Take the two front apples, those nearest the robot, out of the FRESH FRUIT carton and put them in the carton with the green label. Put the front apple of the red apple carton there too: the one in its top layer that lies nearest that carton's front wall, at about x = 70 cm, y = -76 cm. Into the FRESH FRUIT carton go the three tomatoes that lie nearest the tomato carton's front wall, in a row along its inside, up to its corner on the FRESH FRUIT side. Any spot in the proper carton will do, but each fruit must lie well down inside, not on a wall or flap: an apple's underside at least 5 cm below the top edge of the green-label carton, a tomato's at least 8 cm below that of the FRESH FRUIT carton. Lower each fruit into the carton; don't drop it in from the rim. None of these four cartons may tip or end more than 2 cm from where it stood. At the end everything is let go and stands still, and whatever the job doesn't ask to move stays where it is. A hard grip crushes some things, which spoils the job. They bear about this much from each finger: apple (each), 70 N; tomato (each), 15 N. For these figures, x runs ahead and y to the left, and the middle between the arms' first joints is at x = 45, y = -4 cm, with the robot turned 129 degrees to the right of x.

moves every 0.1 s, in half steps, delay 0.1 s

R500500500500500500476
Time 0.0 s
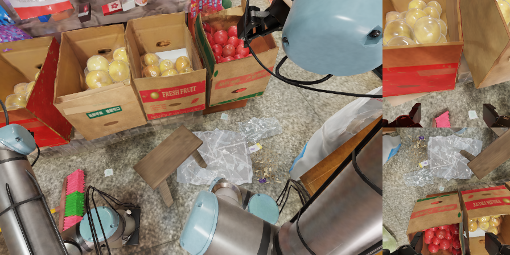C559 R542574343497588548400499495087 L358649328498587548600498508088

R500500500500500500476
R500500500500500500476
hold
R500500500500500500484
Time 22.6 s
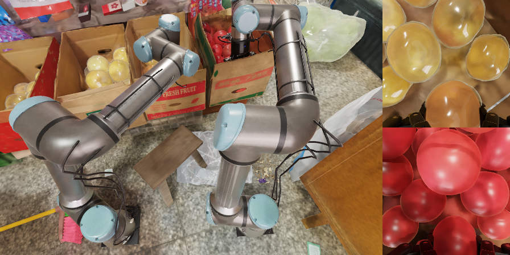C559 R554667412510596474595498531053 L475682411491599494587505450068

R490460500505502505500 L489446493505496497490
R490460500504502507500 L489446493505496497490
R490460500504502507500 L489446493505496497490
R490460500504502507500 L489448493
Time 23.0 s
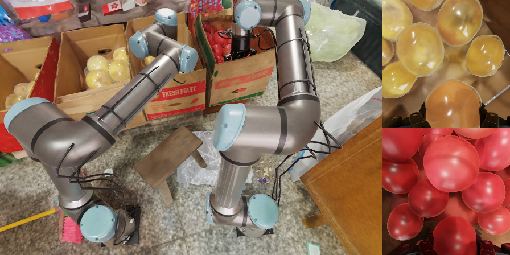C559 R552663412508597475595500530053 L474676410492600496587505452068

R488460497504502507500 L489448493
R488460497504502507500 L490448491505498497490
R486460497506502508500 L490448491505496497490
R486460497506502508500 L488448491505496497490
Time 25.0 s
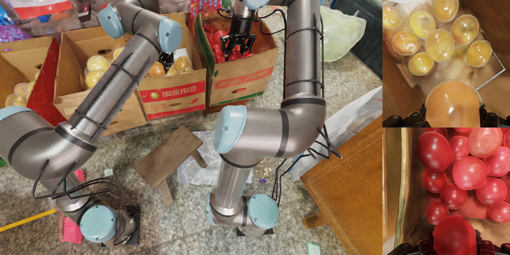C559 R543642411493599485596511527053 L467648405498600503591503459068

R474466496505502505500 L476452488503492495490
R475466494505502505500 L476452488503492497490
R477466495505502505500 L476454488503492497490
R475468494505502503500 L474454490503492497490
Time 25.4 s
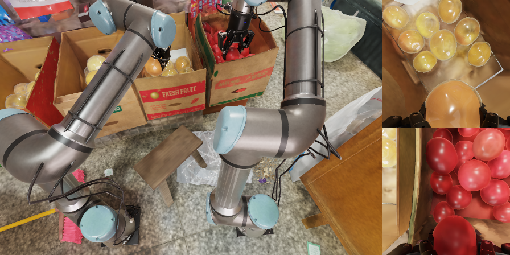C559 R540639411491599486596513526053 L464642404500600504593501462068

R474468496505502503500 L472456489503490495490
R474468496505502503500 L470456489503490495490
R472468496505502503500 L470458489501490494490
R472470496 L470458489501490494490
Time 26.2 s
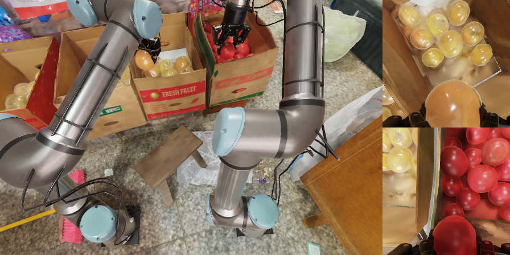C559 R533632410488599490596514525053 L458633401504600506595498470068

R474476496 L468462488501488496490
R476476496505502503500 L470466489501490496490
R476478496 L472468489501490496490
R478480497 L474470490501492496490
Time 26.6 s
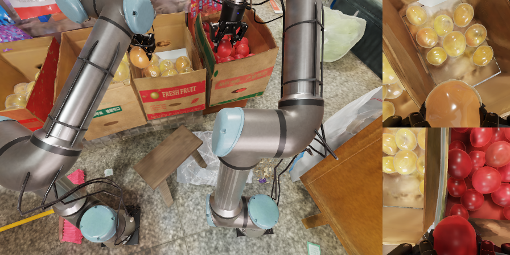C559 R530629410487599491596515525053 L454629400505600507597497474068

R480480497 L476474490501492496490
R482482496 L477476493501492496490
R484484496 L479478493501492496490
R486488499502502500500 L481480494501494496490
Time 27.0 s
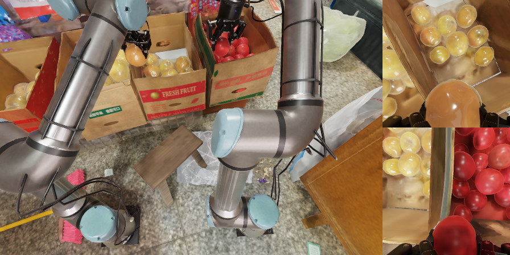C559 R528627409486599493596515525053 L451626399506600507597495477068

R488488499 L483480494501494496490
R488490499 L485482494
R490490500 L487484495
R490490498 L487486495500496498490
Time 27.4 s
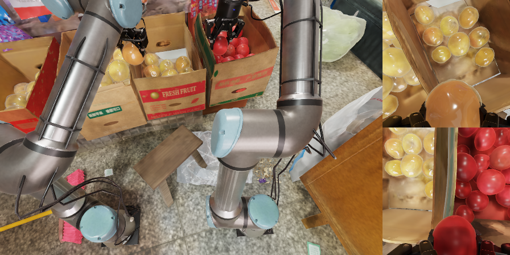C559 R526625409486599493596515524053 L449624398508599508598494479068

R492492498502500500500 L489486495
R492492498 L489488495
R492494498 L491488496500496498490
R494492499 L491488496
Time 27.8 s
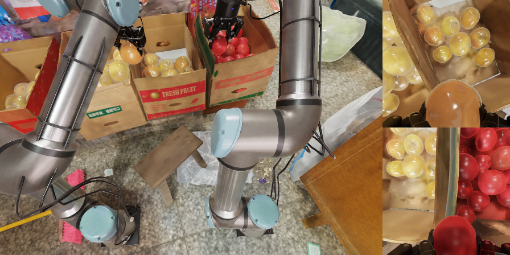C559 R525625409486599493596515524053 L448623398508599508598494481068

R494492499 L493490496
R496494499 L493490496
R496494499 L495492497
R496496499501500502500 L495492497
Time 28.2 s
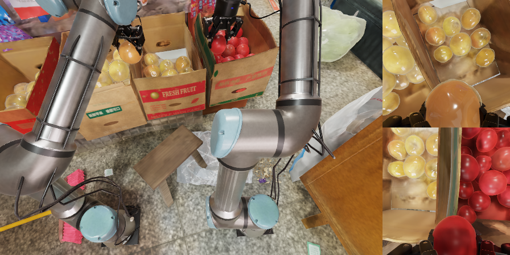C559 R525624409486599494596515524053 L447622397508599508598493482068

R496496499 L493492496502498499490
R494496499 L492490498
R496494499 L492490498
R496494499 L492492498500496498490
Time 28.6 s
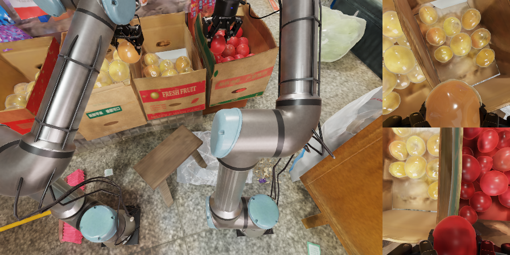C559 R524624409485599494596516524053 L447621397509599508598493482068

R496492499 L492492498
R494492499 L492492498
R496494499 L495492497
R496498499 L497494497
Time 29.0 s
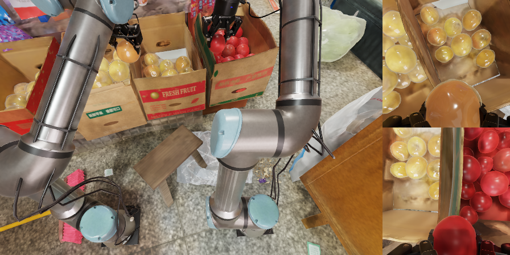C559 R523623409485599495596516524053 L446621397509599509598492483068

L498496500
hold
hold
hold
hold
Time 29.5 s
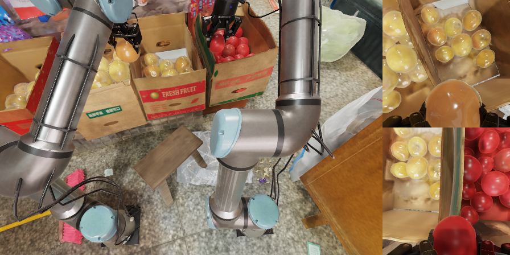C559 R523623409485599495596516524053 L445620397509599509598492484068

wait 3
R490504500 L493504496498496500490
R480508499500502498500 L483508494499490498490
R469514501 L475512492497486497490
R463518500 L470516489495484495490
R459520501501502496500 L466516488495482495490
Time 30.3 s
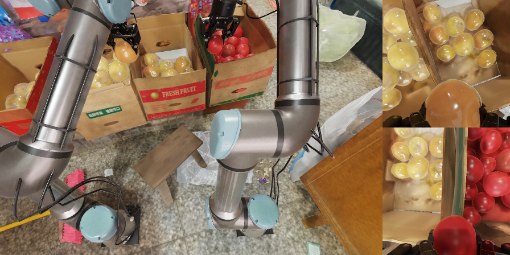C559 R521624409485599495596516524053 L444621397510599508599491487067

R459520501 L466516488495482495490
R459522501 L466518488495482495490
R459524499499502496500 L466518488496480493490
R459526499 L466520488496480493490
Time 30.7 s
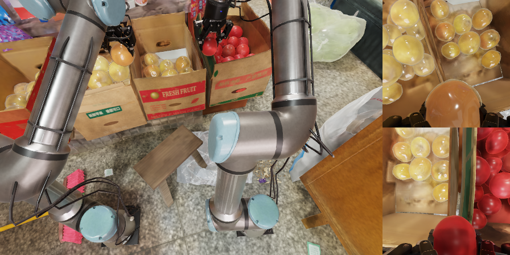C559 R516626409486599495596514523053 L440623395511599506599489495067

R460528497 L466520488494480492490
R460530497497502497500 L466520488494480492490
R460530497 L468520488493480494490
R462530497 L470522489493480494490
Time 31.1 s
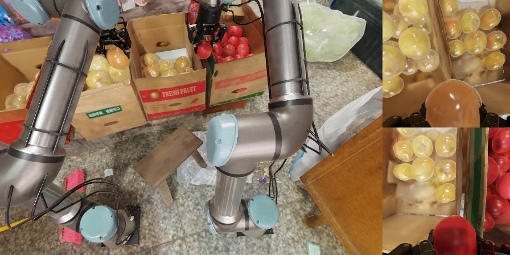C559 R511629408487599495597513522053 L436625394514599505599486503067

R462532497497502497500 L470524489493480494490
R464534498 L472524489493480494490
R464536498497502497500 L472526489493480494490
R464536496497500497500 L472526487492480492490
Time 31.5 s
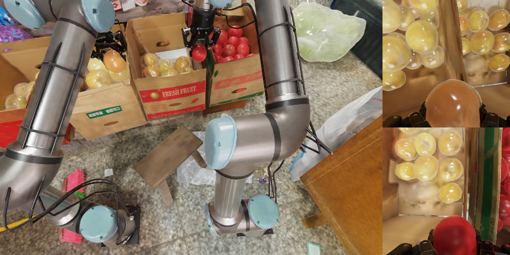C559 R506633408488599494597513521053 L432628393516599503598484512067

R464536496495500497500 L472526487492480492490
R464536496495500497500 L474528488492480492490
R464538496495500497500 L476530488491480494490
R466538496495502497500 L478532489491478494490
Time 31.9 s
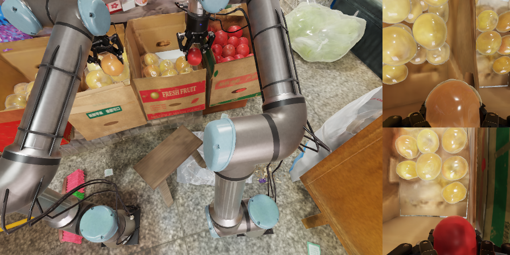C559 R502637407489599492597512521053 L429632391519598501596482521067

R466540494 L480532489491478494490
R466540494 L480532489491478494490
R466540494495502497500 L482534490489480493490
R468540495495500497500 L486534489489480493490
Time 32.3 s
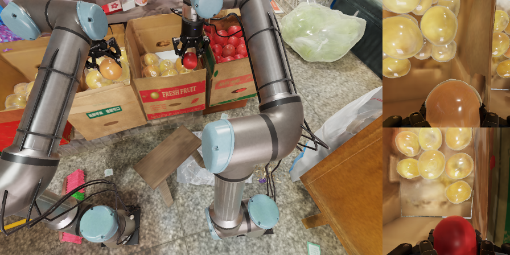C559 R498641406490599491597512520053 L426636390521598499593480530067

R469538493495500497500 L488536489489480493490
R469540493495500497500 L490538489489480493490
R469540493495500497500 L490538489489480493490
R469540493495502497500 L490538489489482493490
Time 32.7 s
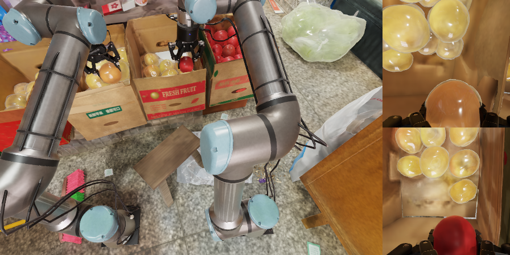C559 R494645405491599489597511520053 L425640389524597496590479539067

R469542493495502497500 L494538490489482493490
R469542493495502497500 L498538491489484493490
R469542493495500497500 L500538492489484493490
R469542493495500497500 L502538492489484493490
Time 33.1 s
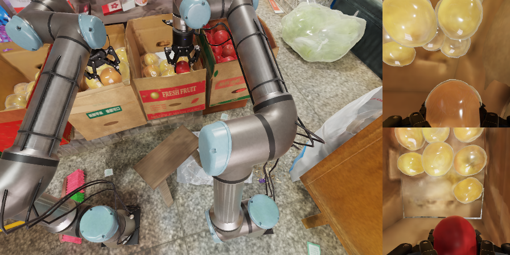C559 R490650404492599487598510519053 L424645388527596493586479546067

R469542493495500497500 L504540493489484493490
R471542493495500497500 L504540493489484493490
R471542493494500499500 L504540493489484493490
R471542493494500499500 L506540493489484493490
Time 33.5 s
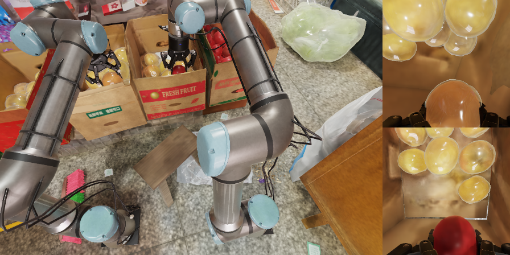C559 R486654403494599485598509519053 L424649387530595491582479553067

R471542493494502499500 L506540493489486493490
R469542493495502497500 L508540494489486495490
R469542493495502497500 L508540494489486495490
R469542493495500497500 L510540494489486495490
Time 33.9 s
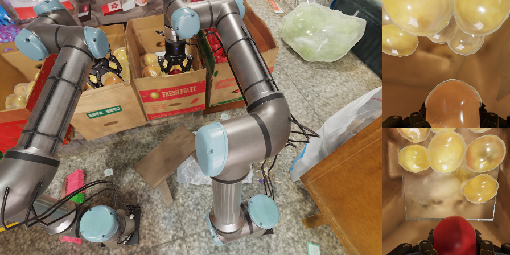C559 R483659402494598483598509518053 L425654386533594488578480559067

R469542493495500497500 L510542494489486495490
R469542493495500497500 L510542494489486493490
R469542493495500497500 L510542494489488493490
R471542493495502497500 L510542494491488494490
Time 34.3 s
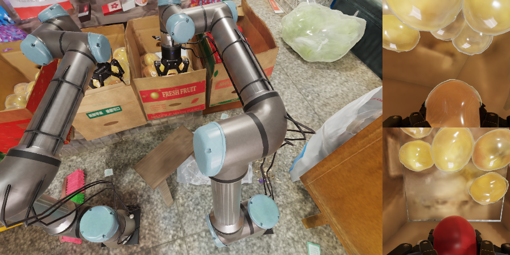C559 R479663401495598481598508518053 L426659386536592486574481564067

R471542493494502499500 L510540494491488496490
R471542491494502499500 L510540494491488496490
R469542491494500499500 L510540494491488496490
R469542491494500499500 L510540494491488496490
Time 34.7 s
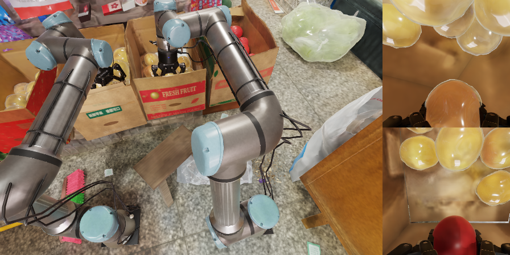C559 R476668400496598479598508517053 L427663385539591484570482569067

R469542491495500497500 L507542496491488496490
R471542493495500497500 L507542496491488496490
R473544494495500497500 L507542496491490496490
R477546493 L509542496493492496490
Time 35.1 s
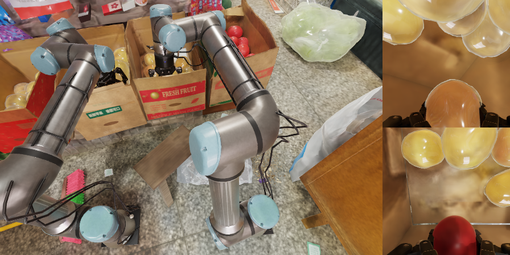C559 R472673399497597477598507517053 L428668385541590483566483573067

R479548493 L510542494495492497490
R481550494496502499500 L510542494495494497490
R481550494 L510540494495494497490
R483548494496502499500 L507538496497494497490
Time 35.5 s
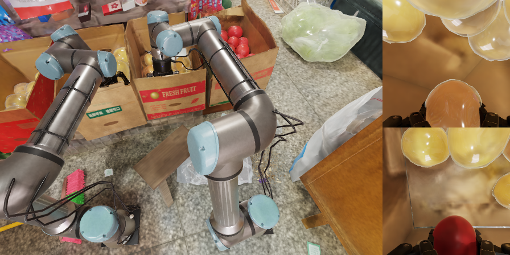C559 R469678398497597476598507517053 L429673384543588482564485575067

R483546494 L507536496497496497490
R487538495 L505532497
R491536496 L505530497
R493534496 L505528497
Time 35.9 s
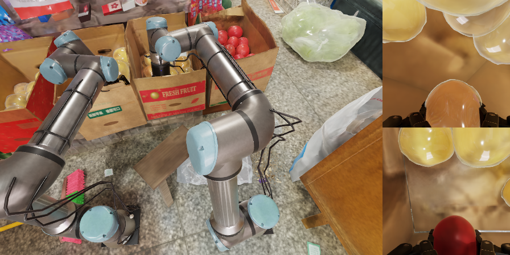C559 R468683397497597475598507516053 L430677384544588481562485577067

R497532497 L505526497
R497532497 L507524497498498500490
R499530498 L507522497
R499528498 L507520497
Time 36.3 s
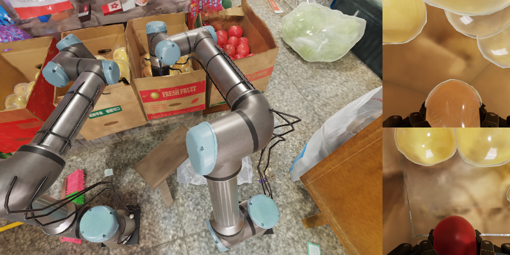C559 R467686397497597474598507516053 L430680383545588481562485577067

R499524498 L505518497
R499522498 L505516497
R499520498 L505516497
R499518498 L504514499
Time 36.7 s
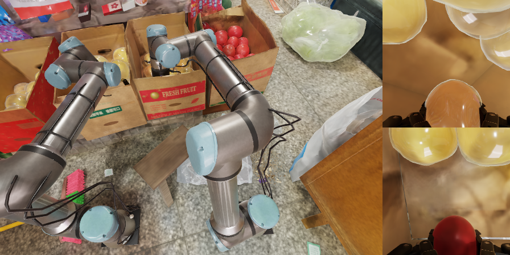C559 R467689397497597474598507516053 L431682383545587481561486578067

R499516498 L504514499
R499514498 L504512499
R500512498 L504510499
R500512498 L504510499
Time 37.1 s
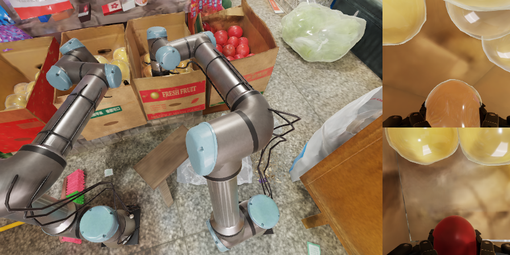C559 R467691396497597474598507516053 L431684383545587481561486578067

R500510500 L504510499
R500510500 L502510499
R500508500498500500500 L502508499
R500510500 L503508497
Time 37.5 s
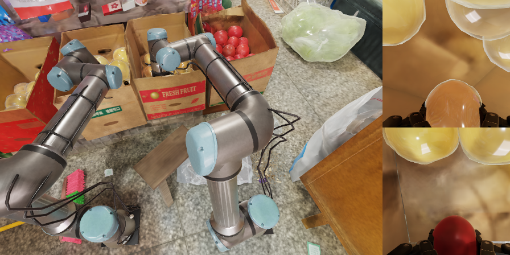C559 R467692396497597474598507516053 L431685383545587481561486578067

R498510500 L503508497
R500512500 L505508497
R500512498 L504508499
R500512498 L504508499
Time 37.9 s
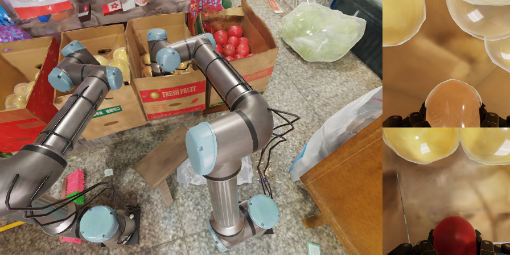C559 R467693396498596474599507516053 L432686383545587481561486578067

R500512498 L502508499
R500510500 L502506499
R498508500 L502504499
R498504500 L502504499
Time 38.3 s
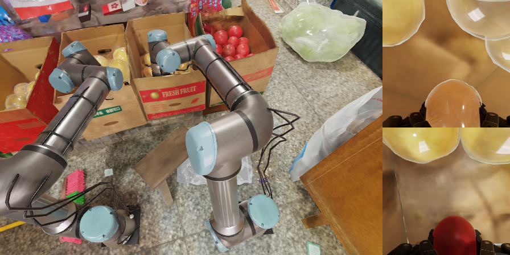C559 R467694396498596474599507516053 L432686383545587481561486578067

R500504500
hold
hold
hold
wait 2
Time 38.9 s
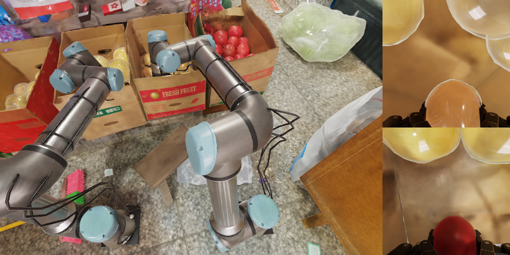C559 R467694396498596473599507516053 L432687383545587481561486578067

hold
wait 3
R500498500500500500511 L500498500500500500514
R500500500500500500511 L500498500500500500508
R500500500500500500511 L500498500500500500508
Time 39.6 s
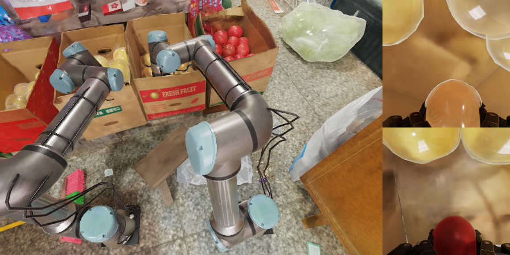C559 R467695396498596473599507516053 L432687383545587481561486578067

R500500500500500500511 L500498500500500500508
R500500500500500500507 L500498500500500500508
hold
hold
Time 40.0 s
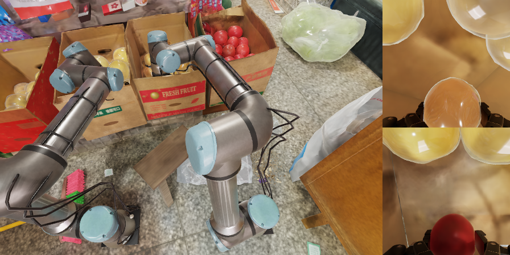C559 R467695396498596473599507516064 L432687383545587481561486578075

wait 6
R500488502 L495490503
R501476504 L491480504
R501464506 L488468506
R502456511 L484462507
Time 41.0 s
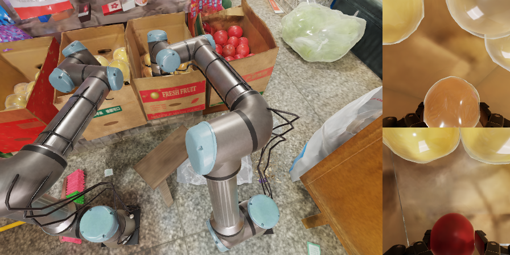C559 R467694396498596473599507516064 L432685383545587481561486578075

R502454511 L484458507
R502452511 L482458506
R504450511 L482458508
R504450511 L482458508
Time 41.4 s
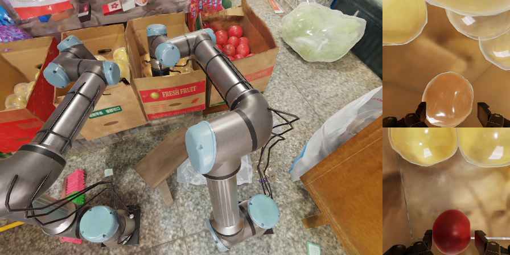C559 R467688397498596473599507516064 L430680383545587481561486578075

R508452510502498499500 L484456508
R512454509 L486456507501498502500
R517454508 L488456507
R519454508503498497500 L488456507
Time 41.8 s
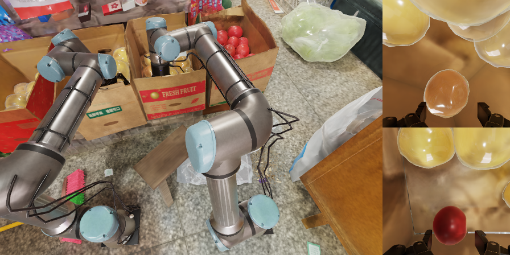C559 R468683398498596474598506516064 L428675384545587481561486578075

R521454509 L490454508501498502500
R521452509505498497500 L490452508503498503500
R523454507 L490454506
R525454508505496497500 L490454506503496503500
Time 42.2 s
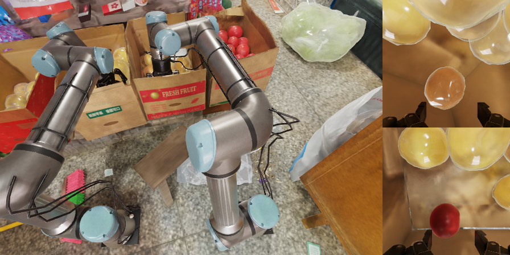C559 R470678399500597474598505517064 L427670385544588482561485578075

R527454506505496497500 L490454506
R529454507505496497500 L492452506503496505500
R530456505505496497500 L492452506503496505500
R532456505507498497500 L494452507503496505500
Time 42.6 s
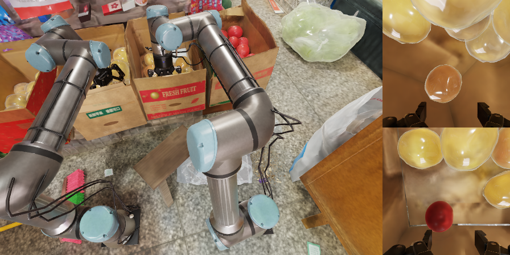C559 R473673400501597476598503519064 L426664386543589484560485579075

R532456505507498497500 L494452507503496505500
R532456505507498497500 L496452507503498505500
R532456505505496497500 L494452507
R532456505505496497500 L496452507503496505500
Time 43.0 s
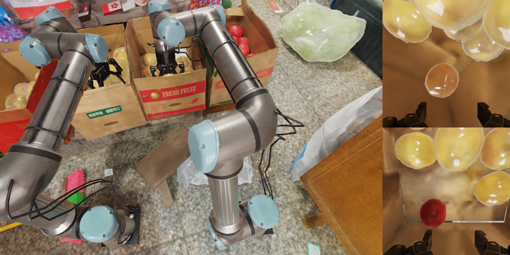C559 R477668401503598478598502520064 L425658387541590486559485579075

R532456505505496497500 L496454507503496505500
R532456505505496497500 L498454508503494505500
R532456505505496497500 L498454508503494505500
R532456505505498497500 L498454508503494505500
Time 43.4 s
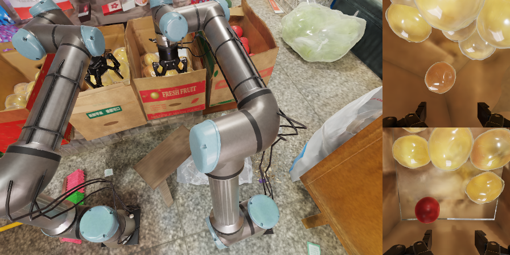C559 R480663401504598480598500521064 L425652388540591488558485580075

R532456505507498497500 L498454508503496505500
R532456505507498497500 L498454508501496504500
R532458505507496497500 L498454508501496504500
R532458505505496497500 L502456509501492506500
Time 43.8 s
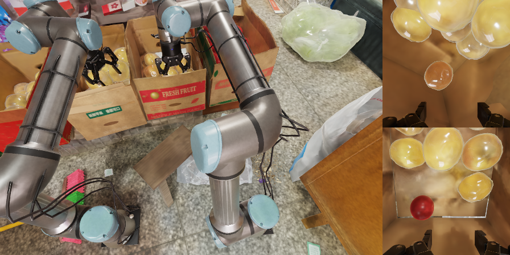C559 R484659402506598482597498522064 L425647389538592490557485581075

R532458505505496497500 L506456512500490508500
R532456505505496497500 L509458512500486508500
R532456505505498497500 L513458513500484508500
R532456505505498497500 L513458513500484508500
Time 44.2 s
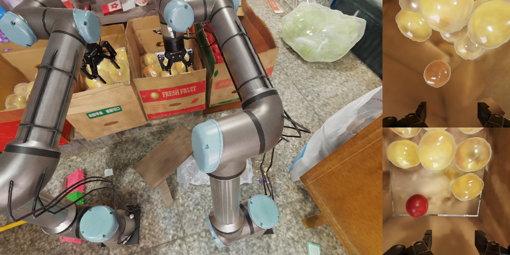C559 R488654403507598484597497524064 L425641390536593492554487583075

R532456505505498497500 L513458513498484510500
R532456505505496497500 L519462515498480510500
R532458505507496497500 L523464516495478511500
R534458506507496497500 L527468517495474511500
